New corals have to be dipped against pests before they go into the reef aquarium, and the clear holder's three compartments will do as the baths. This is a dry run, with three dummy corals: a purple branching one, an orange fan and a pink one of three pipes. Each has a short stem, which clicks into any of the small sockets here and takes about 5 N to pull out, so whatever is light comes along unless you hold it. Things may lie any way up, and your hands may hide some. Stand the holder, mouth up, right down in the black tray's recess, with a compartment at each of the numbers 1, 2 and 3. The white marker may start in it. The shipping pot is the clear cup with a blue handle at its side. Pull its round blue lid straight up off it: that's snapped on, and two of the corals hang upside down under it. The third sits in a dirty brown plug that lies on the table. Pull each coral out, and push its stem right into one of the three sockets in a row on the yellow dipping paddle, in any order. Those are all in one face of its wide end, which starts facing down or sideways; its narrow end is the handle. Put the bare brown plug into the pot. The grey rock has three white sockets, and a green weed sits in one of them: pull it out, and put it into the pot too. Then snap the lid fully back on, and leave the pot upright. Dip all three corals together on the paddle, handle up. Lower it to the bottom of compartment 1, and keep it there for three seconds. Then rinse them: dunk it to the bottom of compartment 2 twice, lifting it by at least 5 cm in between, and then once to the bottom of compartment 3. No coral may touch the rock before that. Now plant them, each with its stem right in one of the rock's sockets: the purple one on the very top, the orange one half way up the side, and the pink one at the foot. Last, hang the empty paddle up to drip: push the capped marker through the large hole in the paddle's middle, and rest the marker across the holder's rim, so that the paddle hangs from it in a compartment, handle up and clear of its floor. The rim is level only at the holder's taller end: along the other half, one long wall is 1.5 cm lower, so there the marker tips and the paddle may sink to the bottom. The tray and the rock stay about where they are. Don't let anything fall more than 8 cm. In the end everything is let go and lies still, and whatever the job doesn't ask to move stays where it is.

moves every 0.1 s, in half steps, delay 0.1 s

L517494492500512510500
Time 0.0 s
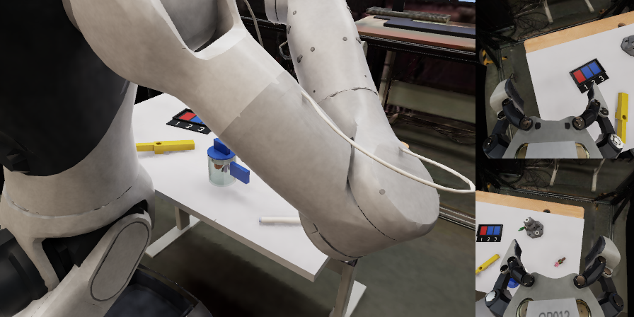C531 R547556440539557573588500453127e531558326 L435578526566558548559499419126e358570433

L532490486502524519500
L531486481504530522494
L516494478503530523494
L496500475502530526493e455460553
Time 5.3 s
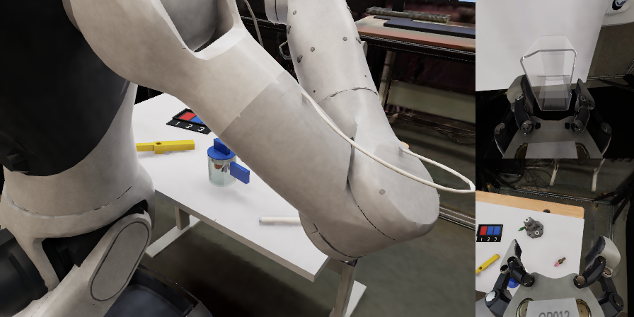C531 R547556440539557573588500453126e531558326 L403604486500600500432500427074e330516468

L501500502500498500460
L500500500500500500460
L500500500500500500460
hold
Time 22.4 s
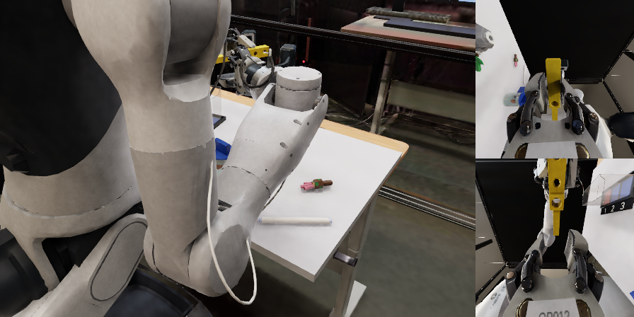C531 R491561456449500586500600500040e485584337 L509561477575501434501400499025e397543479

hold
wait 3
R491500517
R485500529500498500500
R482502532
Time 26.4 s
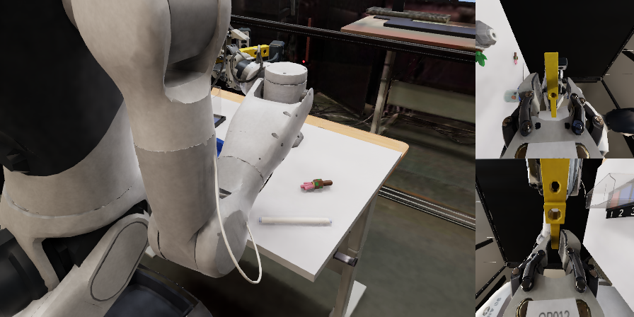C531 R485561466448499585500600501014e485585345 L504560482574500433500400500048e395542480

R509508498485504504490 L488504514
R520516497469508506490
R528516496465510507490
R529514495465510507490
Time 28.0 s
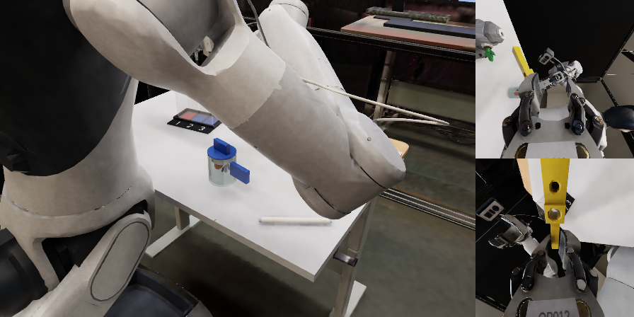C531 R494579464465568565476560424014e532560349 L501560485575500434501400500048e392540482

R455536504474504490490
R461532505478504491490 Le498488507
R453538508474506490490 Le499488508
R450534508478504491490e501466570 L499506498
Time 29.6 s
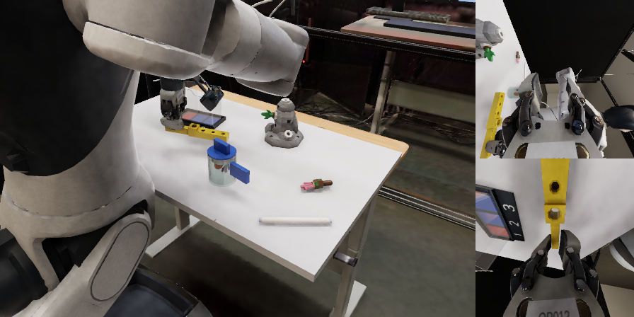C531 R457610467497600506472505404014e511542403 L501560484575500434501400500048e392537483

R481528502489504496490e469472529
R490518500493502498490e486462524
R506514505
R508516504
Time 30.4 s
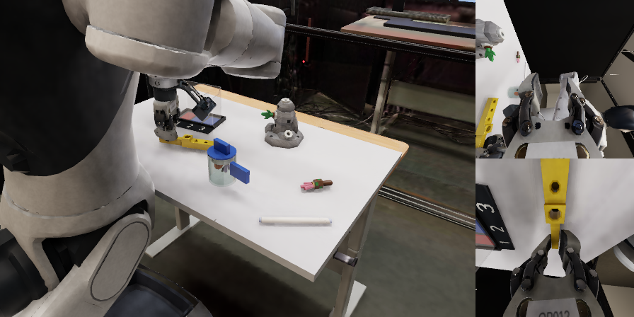C531 R453617467498600500471499404014e505538409 L501560485575501434501400500048e392537484

R502512503
R501508502
Le499490506
Le499490506
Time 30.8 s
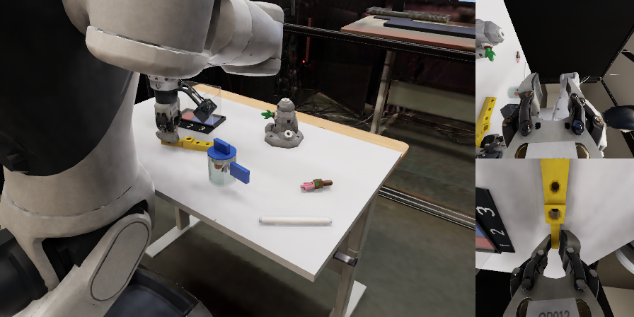C531 R453619468499600500471500404014e505537409 L501560485575500434500400500048e392537484

hold
hold
hold
hold
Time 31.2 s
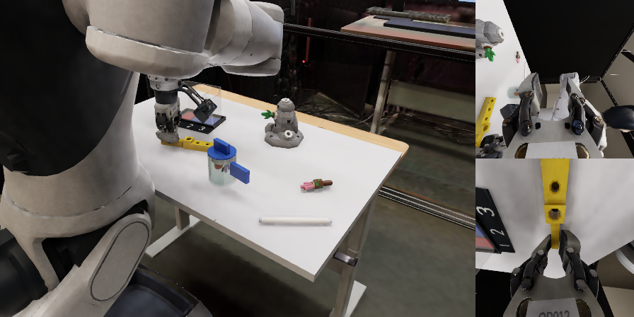C531 R453619468499600500471500404014e505537409 L501560485575500434501400500048e392536484

R500500500500502500526
R500500500500502500526
R500500500500500500521
R500500500500500500505
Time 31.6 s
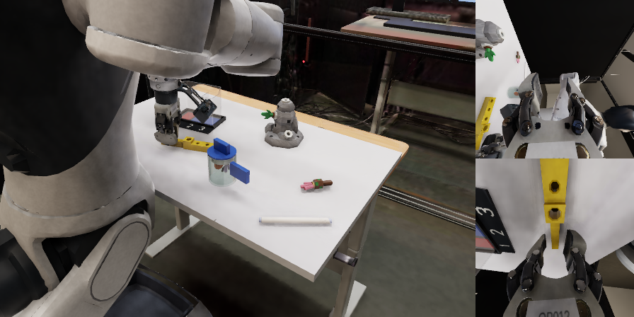C531 R453619468499600500470500405034e505537409 L501560485575500434501400500048e392536484

hold
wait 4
R500472500
R500442500
R520434493501502502500
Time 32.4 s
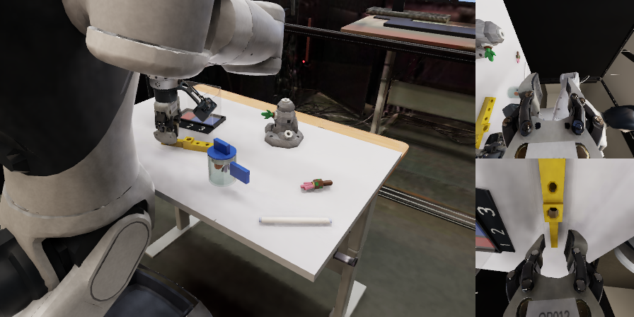C531 R453616467499600499470499405038e506536409 L501560485575500434501400500048e392536484

R538444481502504503500
R541460478501506502500
R540468474502506503500e556470474 L493504485509504495500
R550476467504506505500e563470464 L486510468518508494500
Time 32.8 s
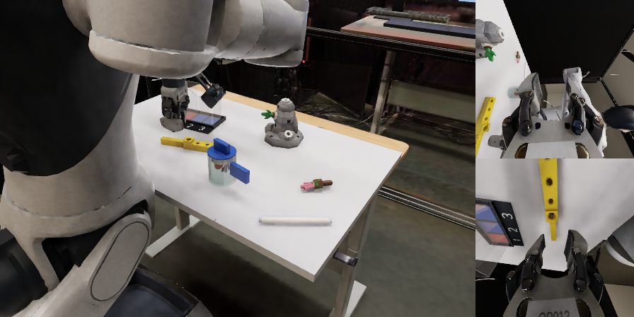C531 R460606464497600500467499406038e515531405 L501560484575501433500400499048e392536484

R566478464504508502500 L481512459520510493500
R539486475 L486510473512506496500
R536484475501504502500 L486510473512506496500
R546480467502506503500 L483512468518510494500
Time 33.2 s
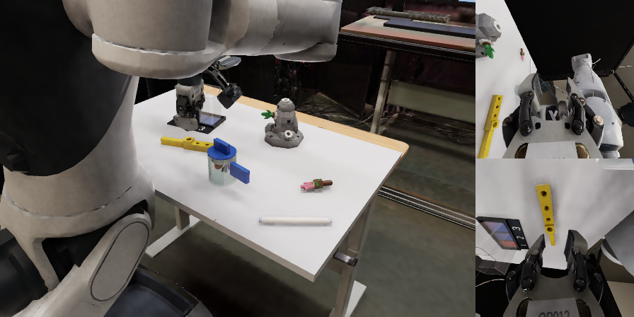C531 R470603458496600502462500407038e526527398 L498562478571506430496401487048e388535485

R563478464502508503500 L479512460520512493500
R537484476e534476466 L488508474511506494500
R536484478502504503500e533474464 L486506473511506494500
R548480468502506503500 L482512466516508495500
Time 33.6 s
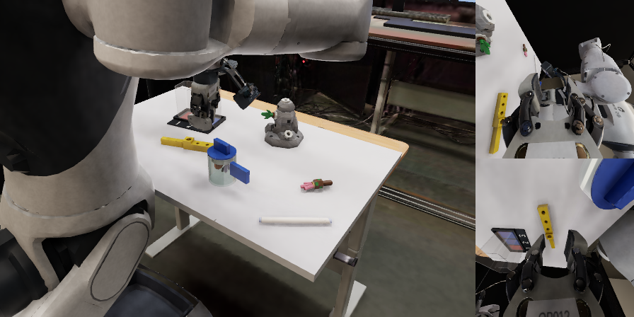C531 R479600452494600504458501409038e534525389 L495564472567511427490403476048e385534486

R563480461502510503500 L479512460520510493500
R536486475 L488508474512508496500
R536484475502504503500 L486508473512508496500
R547480469502506503500 L483512468518508494500
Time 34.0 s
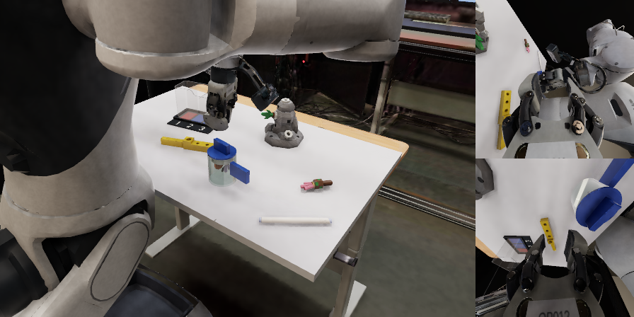C531 R489597446492600505454501411038e541522379 L492567466564517425485407466048e382533486

R563476464502510503500 L479510460520510493500
R536484478 L486506473511508494500
R533486474502506503500e516480455 L489506473511508494495
R542484463504508505500e520478437 L487512470516508495495
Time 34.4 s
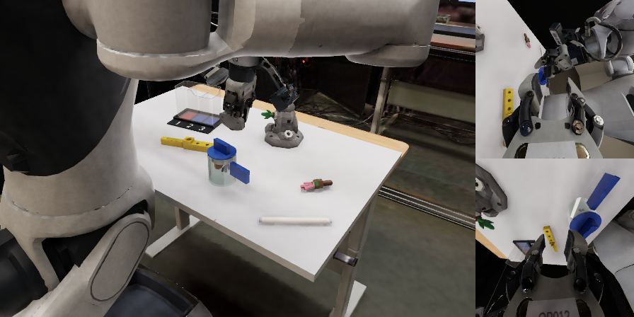C531 R498594440491599507449501414038e546520368 L489569460560524424478413456047e379532486

R560482454502510503500 L484512462520510493500
R535488470501506502500 L489506476511506494500
R511502461502512506500 L491506479511506494500
R499512440505518509500 L490514475518508494500
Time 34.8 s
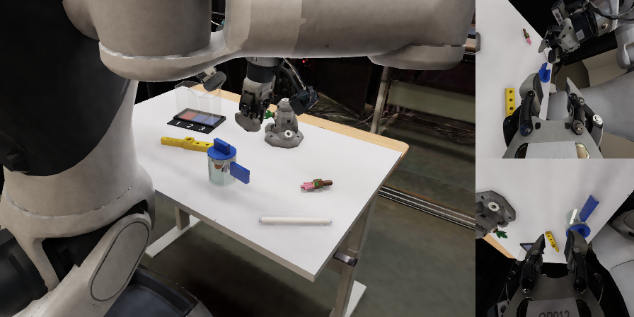C531 R506591433489599510444502417038e549518356 L486571455557530424472420448044e376532487

R501518426505520509500 L490512467520512493500
R483522429505518509500 L491512469520512493500
R472526434505520509500 L495512474520510493500
R463530432504520512500 L496510475520510493500e496510495
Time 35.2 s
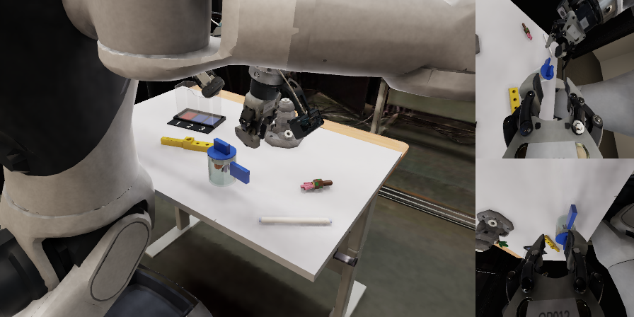C531 R506595421485598516432502427038e549520340 L485575449554538425464430439044e375531487

R475520454503510508500 L498504484511506494500e496512495
R489508479 L500506480514508492500
R496500498 L502516476525512490500
L503516468529516488500
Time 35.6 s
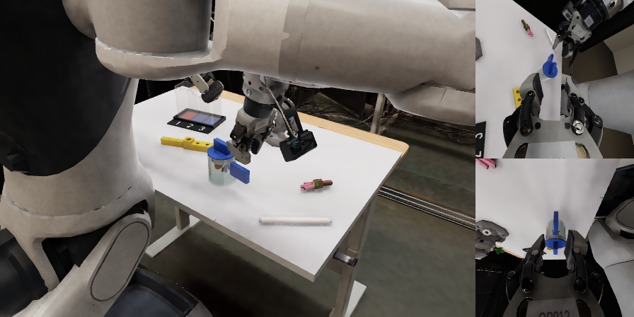C531 R502598414482597519427500431038e548522331 L484578446551546427457441432044e375533486

L503516468530516487500
L503516468531516488495
L503516468530516490495
L503516468529516488500
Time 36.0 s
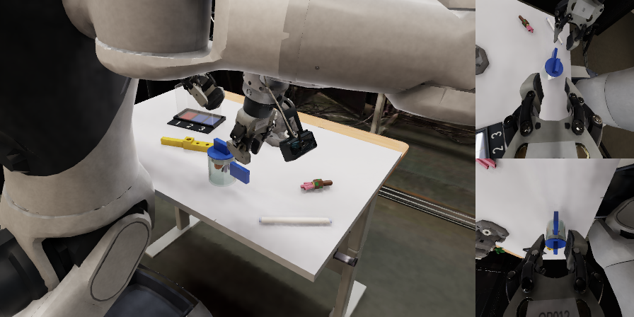C531 R502598414482597519427500431038e548522331 L484582441547559434445462426041e377533486

L504518469529516488500
L502516470527516489500
L502512473523514490500e510516493
L503510478517510492500e507516492
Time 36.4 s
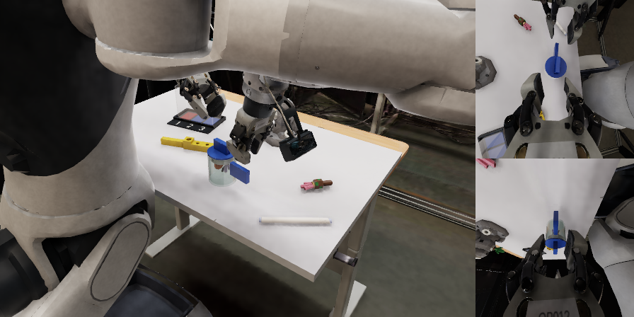C531 R502598414482597519427500431038e548522331 L485586436546567442435480426039e379534486

Re499510498 L501504484508504497500
Re499512498 L501502489508504497500
L500506490510506497500
L501508484512506496500
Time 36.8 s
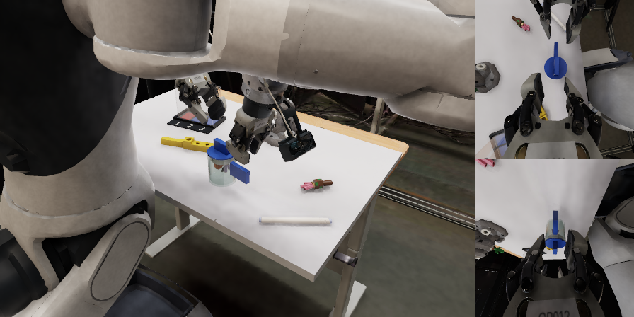C531 R501598414482597519427500431038e547523331 L485587434546571446431490428039e380536485

L502508486512506496500
L499508486511508494500
L500506490508504497500
L500500493
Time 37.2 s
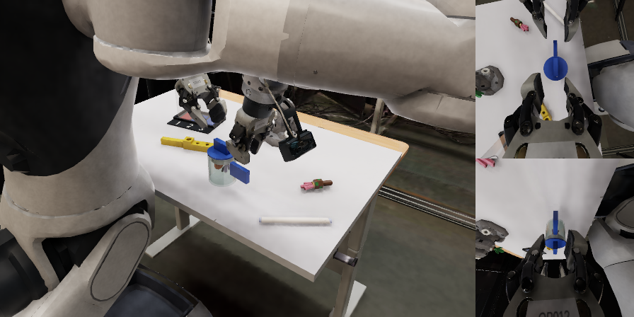C531 R502598414482597519427500431038e547523331 L485589432546574451428499431039e381536485

L499500496
hold
hold
R495518504 L509514488
R493532508 L515526481498502501500
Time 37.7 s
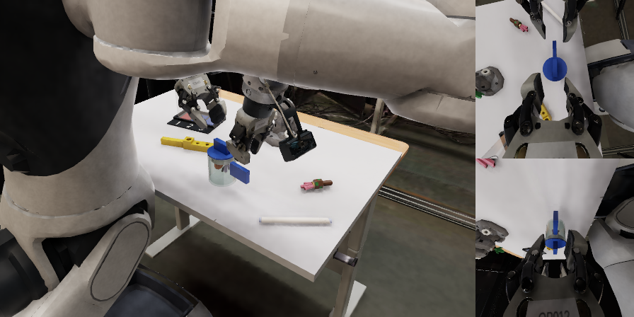C531 R502598414482597519428501431038e547523331 L486590431546574452428500431039e382537484

R492536506497502502500 L514528476
R495522504 L509518488
R497518502 L505514491
R496518505 L508514491500502500500
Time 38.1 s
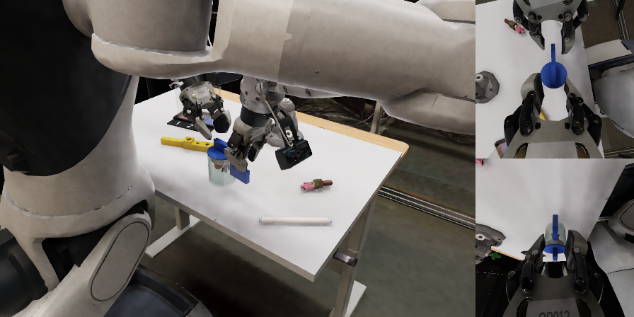C531 R500604415482597519427500431038e548525334 L488594428545574451427499432039e385539483

R495520504 L509514488
R497516502 L507512492
R497514502 L505512494
R498514504 L507512492
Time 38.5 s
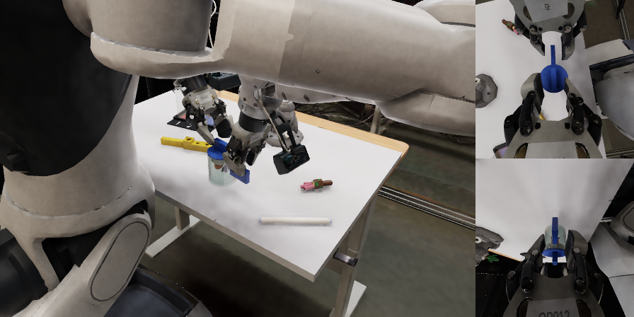C531 R500607416482597519427499431038e548526336 L489596426545574450426500433039e387541482

R498514504 L505510491
R498514504 L505510494
R498508501500502500461 L502506496500500500461
R500504500500502500461 L502502499500500500461
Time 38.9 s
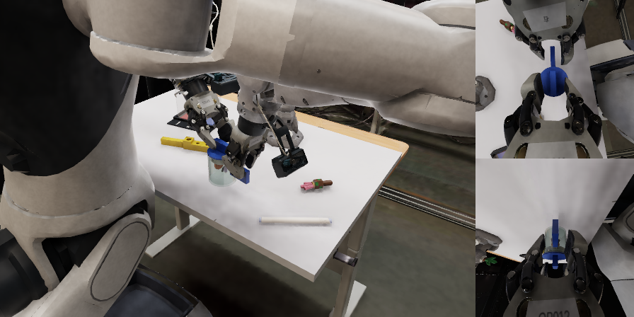C531 R499609417482597519427500432032e548527337 L490598425545574450426500433033e388542482

R500502500500500500474 L502500499500500500474
R500502500500500500489 L502500499500500500489
R500502500500500500489 L502500499500500500489
R500500500500500500489 L499500498500500500489
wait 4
L502486499
L500472500
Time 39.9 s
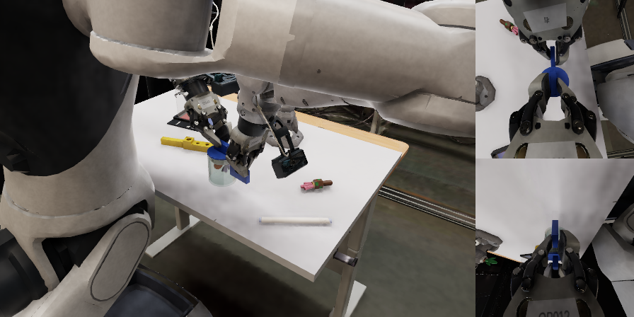C531 R499609416482597519427500432011e548527337 L490598425545575451426500433012e388541482

L502450499
L503434500
L504430502
L508430507
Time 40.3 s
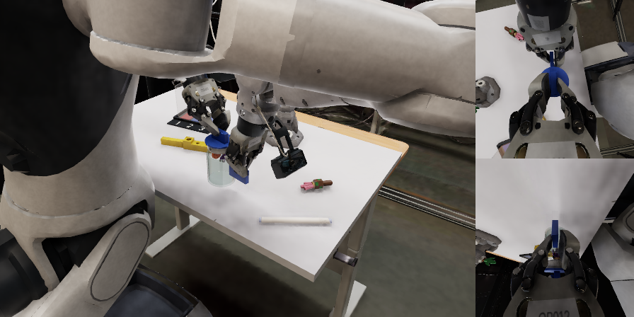C531 R499609416482597519427499431011e548527337 L489589424544575450426499433012e388539483

L506456505
L506482505
L501498504
L502498503
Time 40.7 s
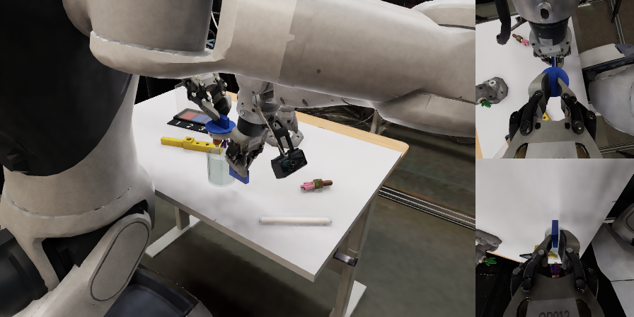C531 R499609416482597519427499432011e548527337 L490582424545574450426500433012e389536485

L502498503
L502498503
L502498503
L502498503
L502498503
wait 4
R500502500500500500525
R500502500500500500525
R497500500500500500520
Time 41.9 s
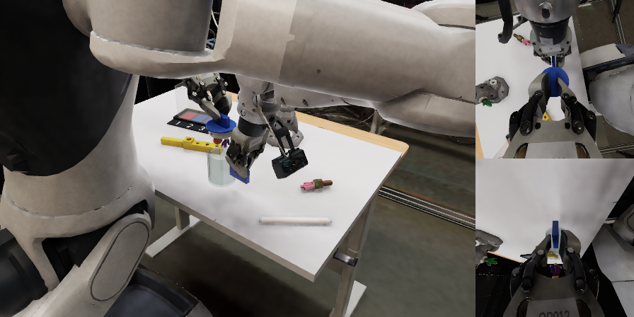C531 R500609417482597519427500432023e548527337 L490582425545574451426500433012e389536485

R494498499500500500505
R493498500
R492498499
R492498499
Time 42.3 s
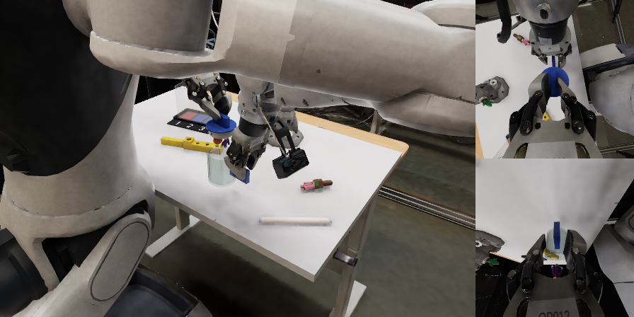C531 R500609417483597519426500433035e548527337 L490582425545574451426500433012e388535485

R492498499 L493500510505502496490
R492498499 L487498520508504491490
R498474494 L474496538515508483490
R501448489 L463496551522510476490
R499432511504492502500 L460498556522508476490
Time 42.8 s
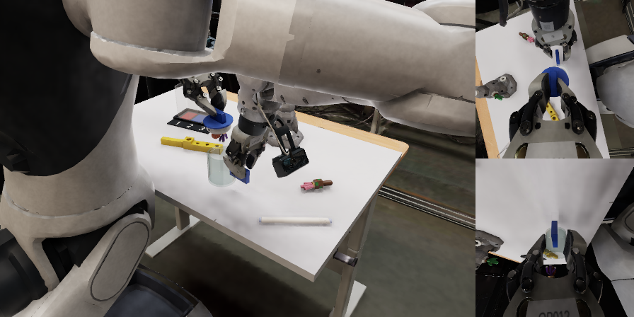C531 R500608416483597518426499432035e548527336 L488582429548574454424510435012e384534486

R492430532508486501500 L459498549520510477490
R492450532508488501500 L472498532513506485490
R483464541510486503500 L475498527511504489490
R475466552510480503500 L476496531513508485490
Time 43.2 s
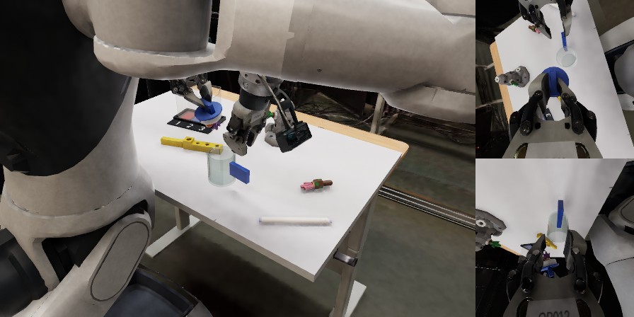C531 R499596420480596520431501427035e548523338 L481581441559572463424533443012e368531486

R473462564511478501500 L471498538515508483490e442492487
R483476541507486502500e499512531 L480500520508504491490e464498490
R483478541507486502500e498514530 L480500520508502491490
R475474550510480503500 L478498530513506485490
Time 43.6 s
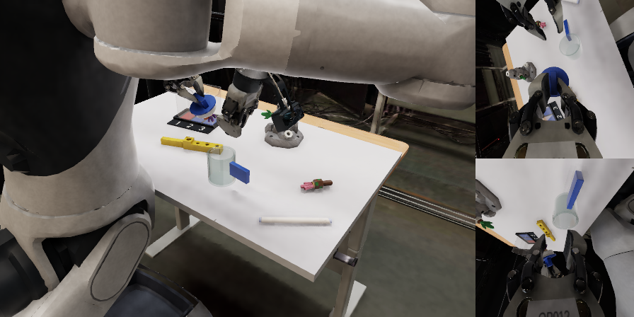C531 R495590429477595523441505419035e549523346 L477581447564569467426545450012e359529484

R471466560512478503500 L472500539515506483490
R472466562514476505495 L469500539515506483490
R472466565514472505495 L466498541518508481490
R479474549510480503500 L472500532513506485490
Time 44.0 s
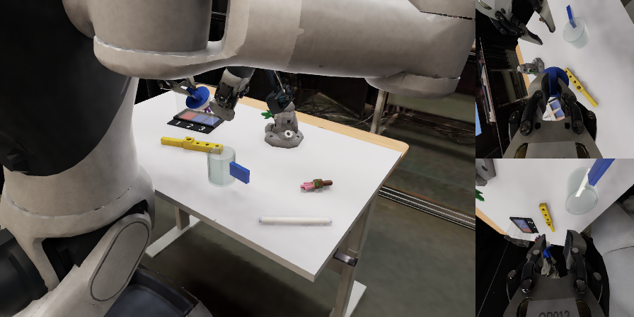C531 R490585441471592526455510411033e548524355 L472580456572564472431560460012e350525481

R479474549512478503500 L472502532515506483490
R474472555515470503500 L470500536521510479490
R471474558516466505500 L465504540523510477490
R472476552516466505500 L467504536522508476490
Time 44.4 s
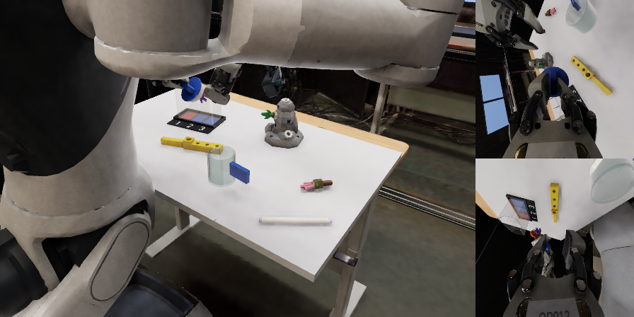C531 R485579451464589528473519406031e547524364 L467578464579556476439575475012e342519478

R474480548515468503495 L468504530522508476490
R472480549515466503495 L470504526523510477490
R471480548515466506495 L473504524523510477490
R471480548515468506500 L474504522523508477490
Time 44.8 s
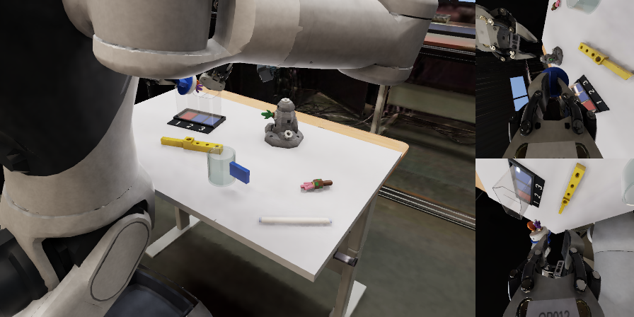C531 R480575461455585528496530405027e544524373 L462577470588543479454589494012e336515475

R478482547514468502500 L475506520523508477490
R483482546513466500500 L473504518522510476490
R483484546514466502500e472452552 L473504521522510476490
R483484546514468502500 L474506522523508477490
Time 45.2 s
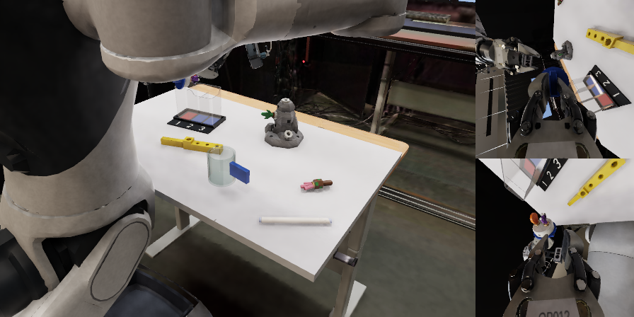C531 R474571471445580525519541411025e540513383 L458576475593529479473595513012e334514473

R480482546515470503500 L474506522523508477490
R476482544514472505500 L477504520521508479490
R484490528507482502500e468464537 L485506514513504487490
R490492523506484501494e467458533 L487504510510504490490
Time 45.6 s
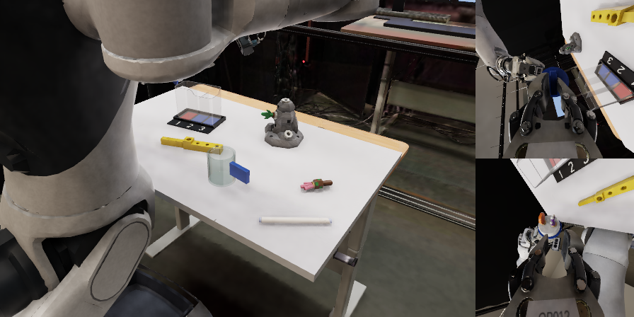C531 R469568479438576521535550421025e533510392 L454576479596518477489595530012e334516473

R496492524507484500494 L488502507510506487490
R493492523507486500500 L490504510509504488490e499518496
R492494519506488501500 L490504507508504491490
R494494512503490500500e476482518 L494500505507502492490
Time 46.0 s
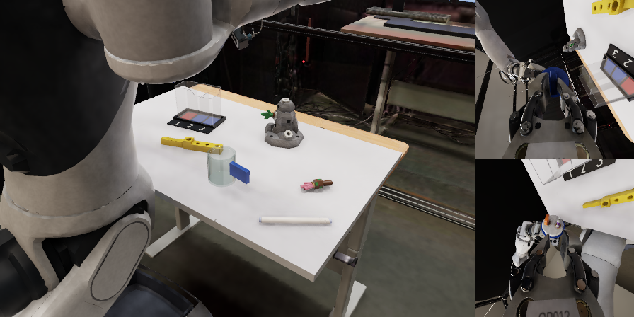C531 R468566484436574518543555428020e528505397 L452576481596512475499593537012e335518473

R496498505e485480509 L493500508507502492490
L492500506508504491490
L492502509510504490490
L492500509510504490490
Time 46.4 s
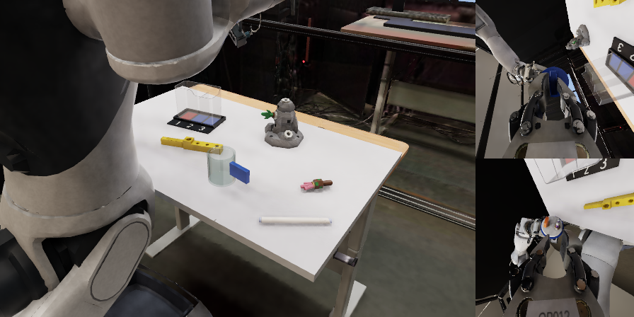C531 R467566485435574516546555430020e525503400 L450576482596507473505590543012e335520472

L492500509510504490490
L495502506505502494490
Re497488500 L498502501
Re497488500
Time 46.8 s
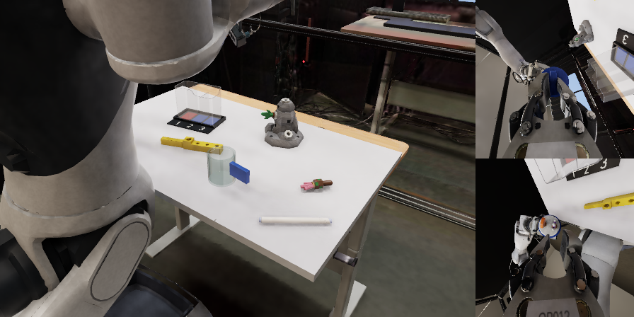C531 R467566485435574516546555430020e525503400 L449576484596503471511587547012e336522473

hold
hold
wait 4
R488510504
R479520506501500502500
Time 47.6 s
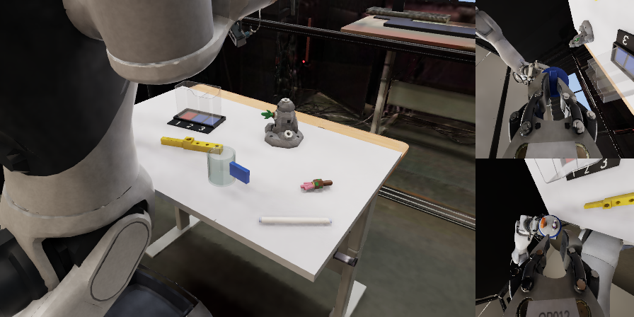C531 R467566485435574516546555430020e524501400 L449576484596503471511588547012e336522473

R475522504
R484514502
R483512501
R487512503
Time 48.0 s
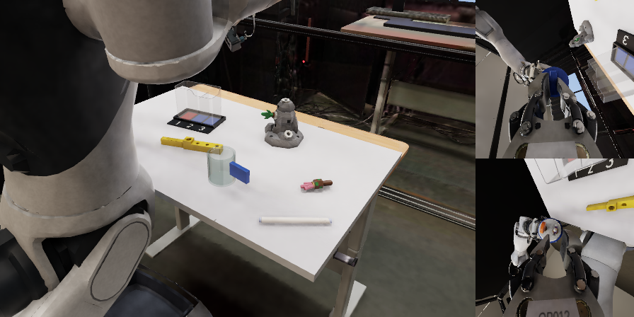C531 R463569486435574517545556430020e523503402 L449576484596503471511588547012e336522473

R487512503
R490510503
R490510503e494494505
R491510505e494494505
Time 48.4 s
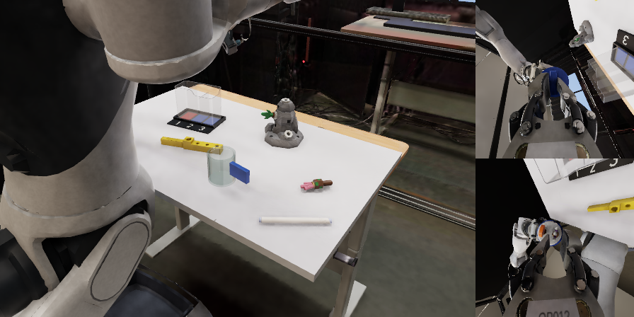C531 R461571486435574516546556430020e522505402 L449576484596503471511588547012e336522473

R497512502
R500506503502502499480
R500504500500502500480
R499502498500500500490
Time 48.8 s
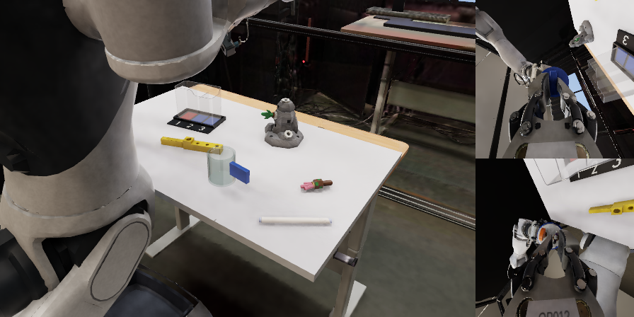C531 R460573487435574517545556430008e521504403 L449576484596503471511588547012e336522473

R499500498500500500494
R499500498500500500494
R499500498498500501494
hold
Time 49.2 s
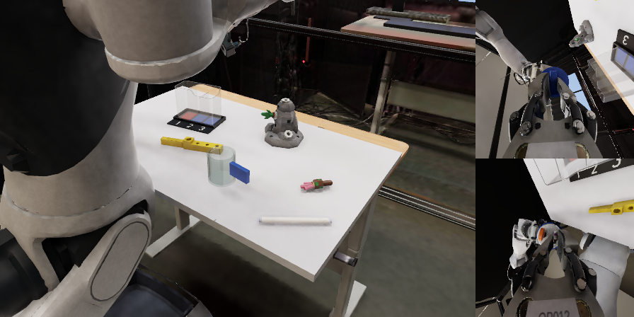C531 R460573487435574517545556430006e521504403 L449576484596503471511588547012e336522473

hold
hold
hold
R508498504
R516494508
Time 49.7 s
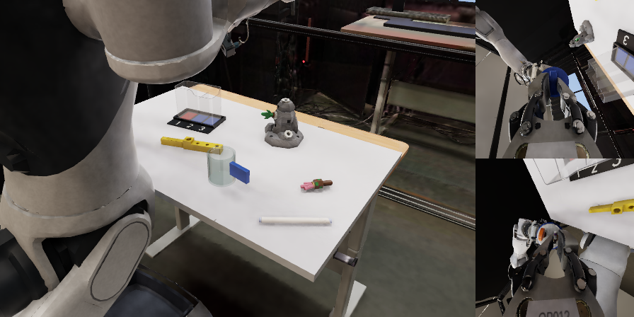C531 R460573487435574517545556430006e521504403 L449575484596503471512588547012e336522473

R520494510
R519496508
R516496508
R514496505
